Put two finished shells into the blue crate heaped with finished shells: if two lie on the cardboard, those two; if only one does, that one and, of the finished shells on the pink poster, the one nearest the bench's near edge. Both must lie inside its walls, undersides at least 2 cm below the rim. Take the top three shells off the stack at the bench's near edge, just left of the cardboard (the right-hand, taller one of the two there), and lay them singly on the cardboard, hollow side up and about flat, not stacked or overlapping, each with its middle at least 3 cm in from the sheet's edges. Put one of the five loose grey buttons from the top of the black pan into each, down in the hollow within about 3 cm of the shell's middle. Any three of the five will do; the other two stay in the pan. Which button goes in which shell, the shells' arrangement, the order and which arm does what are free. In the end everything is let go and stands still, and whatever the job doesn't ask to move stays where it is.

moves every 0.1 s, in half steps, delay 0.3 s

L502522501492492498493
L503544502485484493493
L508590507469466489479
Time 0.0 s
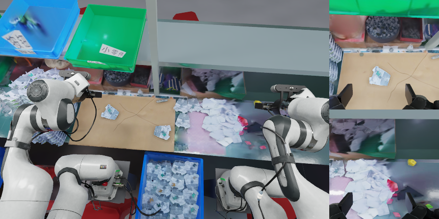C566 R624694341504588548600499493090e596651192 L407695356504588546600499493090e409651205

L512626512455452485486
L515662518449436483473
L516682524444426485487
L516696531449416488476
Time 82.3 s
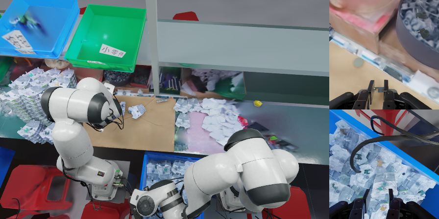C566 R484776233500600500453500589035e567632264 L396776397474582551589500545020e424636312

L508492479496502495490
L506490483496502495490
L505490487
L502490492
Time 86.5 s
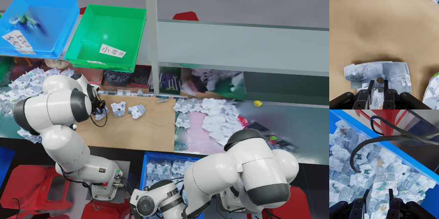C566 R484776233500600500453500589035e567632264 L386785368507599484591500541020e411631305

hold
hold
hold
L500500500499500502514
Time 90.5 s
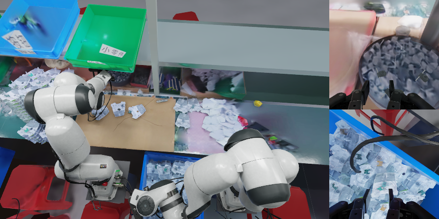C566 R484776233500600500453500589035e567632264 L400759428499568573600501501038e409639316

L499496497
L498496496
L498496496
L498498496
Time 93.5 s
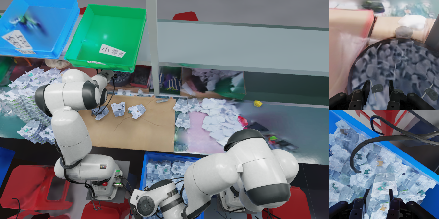C566 R484776233500600500454500589035e567632264 L401766439499568574600500502030e410646325

L499494490498504503477
L497490489497504505490
L497486489497504505490
L497486489497504505490
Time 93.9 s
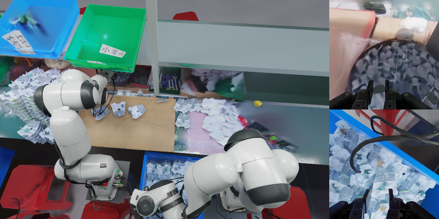C566 R484776233500600500454500589035e567632264 L401765439499567574600498504024e409646325

L497486489497504505490
L497486489497504505490
L497486489497504505490
L496486488497504505490
L497488489
L498484480
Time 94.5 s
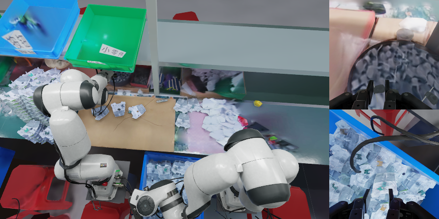C566 R484776233500600500454500589035e567632264 L401765439499567574600498503024e408646325

L502480473
L503480467
L503480464
L502482457
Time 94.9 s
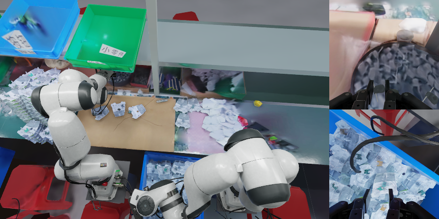C566 R484776233500600500454500589035e567632264 L400764439499567574600500502024e408645324

L502484450
L501488452
L500492453
L500494465500500500490
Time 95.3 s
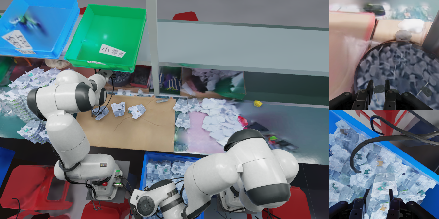C566 R484776233500600500454500589035e567632264 L401760435499568573600500502024e408641319

L498496473
L498496485
L498498492
L498496496
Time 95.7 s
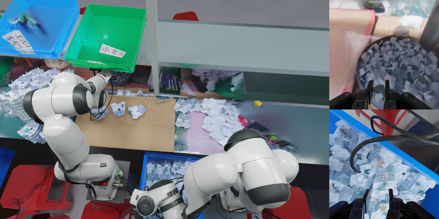C566 R484776233500600500454500589035e567632264 L401759429499569572600500502024e408638316

L497496498
L497496498
L497496498
L496496500
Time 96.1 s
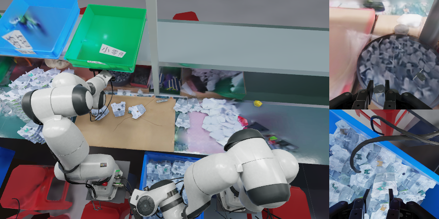C566 R484776233500600500454500589035e567632264 L401759427499569572600500501024e408638315

hold
hold
hold
L503502502
L506502501
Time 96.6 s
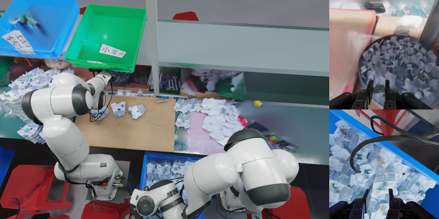C566 R484776233500600500454500589035e567632264 L400759427499568573600500502024e408638315

L506502501
L504502500
hold
hold
hold
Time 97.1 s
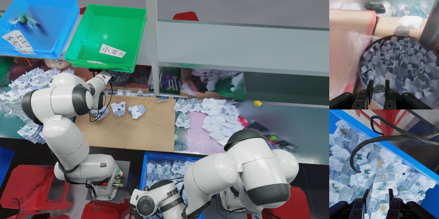C566 R484776233500600500454500589035e567632264 L400758427499568573600500502024e408638315

L515502483496502500490
L530502466493506500490
L557502432489514503490
L579498403485520505490
L595494380483524506490
L602492365480526506490
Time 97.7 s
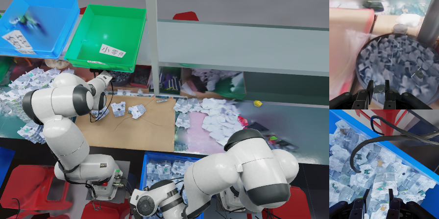C566 R484776233500600500454500589035e567632264 L403760425500569572600500500024e409637314

L607498361478528505490
L610504363478528505490
L619518368480530506490
L626530373480532506490
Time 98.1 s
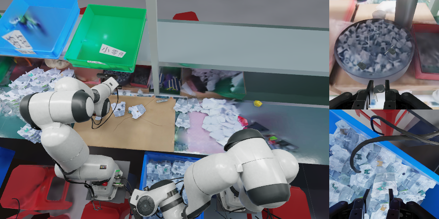C566 R484776233500600500454500589035e567632264 L417761410506574567599502489024e412632307

L631546376480532506490
L629556382480532506490
L604568401480526506490
L578580421483522506490
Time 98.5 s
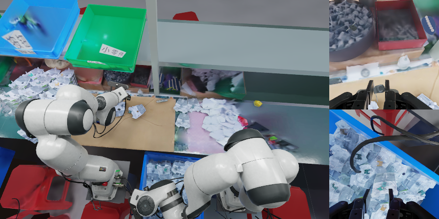C566 R484776233500600500454500589035e567632264 L436765391515580557596501473024e416628298

L537584454484512507490
L508590479487504506490
L497574498491500507490
L498558511495500504490
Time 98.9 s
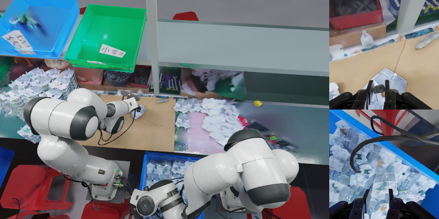C566 R484776233500600500454500589035e567632264 L452773375521586547592500460024e421629298

L503538518
L505522522
L504512521
L505508519
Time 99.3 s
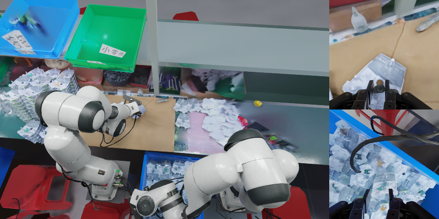C566 R484776233500600500454500589035e567632264 L451783371519589542591500459024e423632305

L504506516
L504506516
L505508515
L507508509
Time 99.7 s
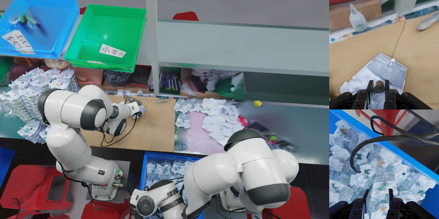C566 R484776233500600500454500589035e567632264 L452784371519589542591500459024e424633307

L507506504
L504504500
hold
hold
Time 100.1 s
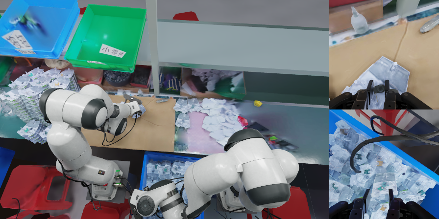C566 R484776233500600500454500589035e567632264 L452785373519589542591500459024e424634308

L498496499
L498496499
L498496499
L498496499
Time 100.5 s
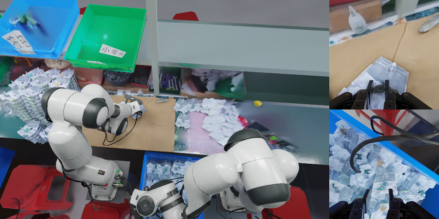C566 R484776233500600500454500589035e567632264 L452786373519589542591500459024e425635309

L498496499
L498496499
L498496499
L498496499500500500515
L498494499500500500515
L498494499500500500515
L498494499500500500507
L497476498
L497458498
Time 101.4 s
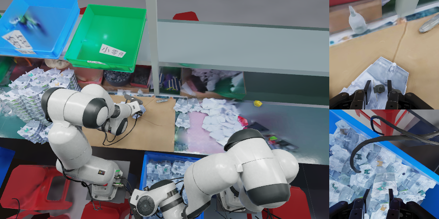C566 R484776233500600500454500589035e567632264 L452786373519589542591500459035e425635309

L485418491498498503500
L473386479495498509500
L447352464491496515500
L426328448488496521500
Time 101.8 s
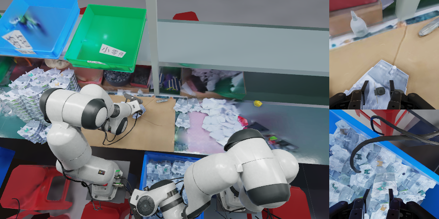C566 R484776233500600500454500589035e567632264 L452783375519588543591500459039e424633305

L418332442488496523500
L418346442491496523500
L434388451496498519500
L450426463496500514500
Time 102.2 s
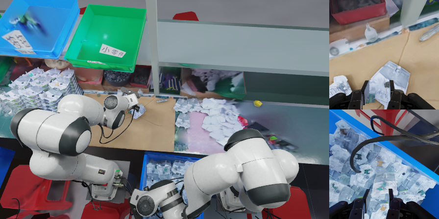C566 R484776233500600500454500589035e567632264 L447765373512592538592505460039e417624280

L466462475498500511500
L476482486497500510500
L484494492498500508500
L486498496498502508500
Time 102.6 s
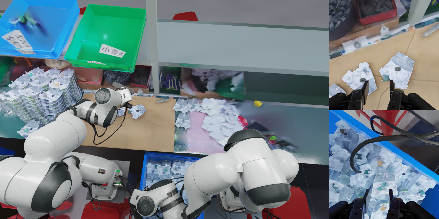C566 R484776233500600500454500589035e567632264 L438747367505593536592510462039e410624250

L488496500499502506500
L488496500
L490496501
L490496501
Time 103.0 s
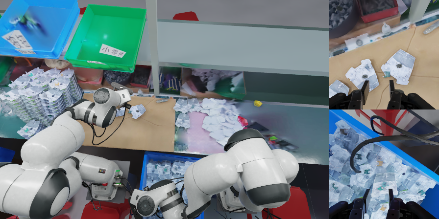C566 R484776233500600500454500589035e567632264 L437746366503594535592511462039e410625246

L492494502
L493494503
L498492503
L498494503
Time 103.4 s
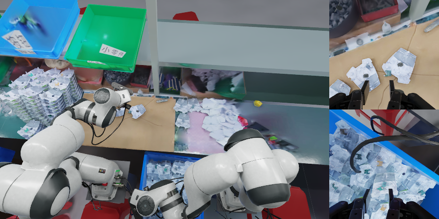C566 R484776233500600500454500589035e567632264 L436746365502594534591513460039e410625246

L501496503
hold
hold
hold
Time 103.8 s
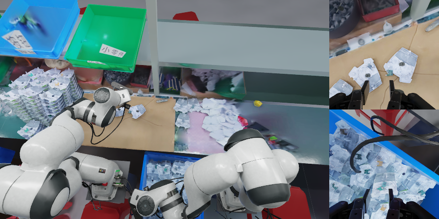C566 R484776233500600500454500589035e567632264 L435745366501594534591514460039e410625245

L503502499
L503502499
L503502499
L505502499
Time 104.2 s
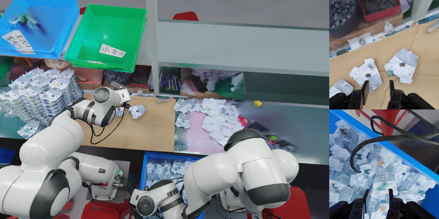C566 R484776233500600500454500589035e567632264 L435745366501594535591513461039e409625245

L505502499
L505502499
hold
hold
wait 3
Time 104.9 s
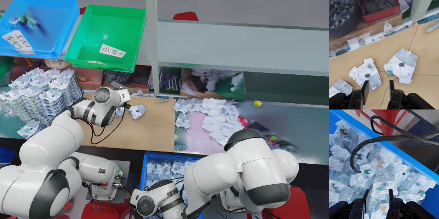C566 R484776233500600500454500589035e567632264 L436745366501594535591513461039e409625245

hold
hold
hold
hold
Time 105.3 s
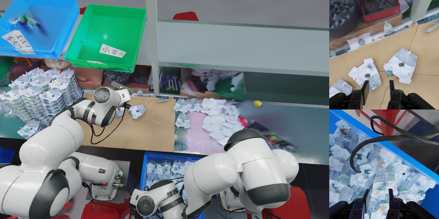C566 R484776233500600500454500589035e567632264 L436745366501594535591513461039e409625245

hold
hold
hold
hold
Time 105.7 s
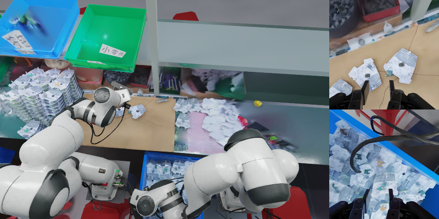C566 R484776233500600500454500589035e567632264 L436745366501594535591513461039e409625245

hold
hold
hold
hold
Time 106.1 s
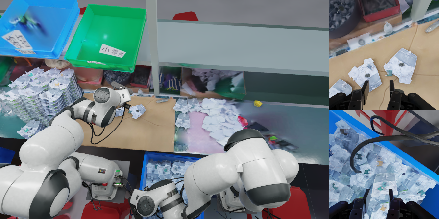C566 R484776233500600500454500589035e567632264 L436745366501594535591513461039e409625245

done
